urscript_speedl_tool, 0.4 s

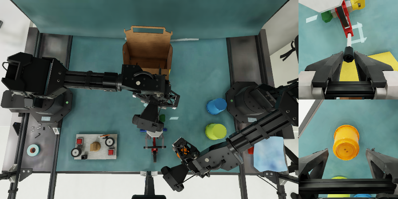R 153 701 -79, 1 100 1, -65 0 76, 65. L 21 602 129, -3 100 2, -96 -3 28, 17. Camera 784, 0 98 21, 100 0 0

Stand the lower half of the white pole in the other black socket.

speedl(in_tool([0.000, 0.000, 0.000, 0.00, 0.00, 0.00]), a=5) # right
rq_move(1) # right
speedl(in_tool([0.000, 0.000, 0.002, 0.00, 0.00, -0.01]), a=5) # left
rq_move(255) # left
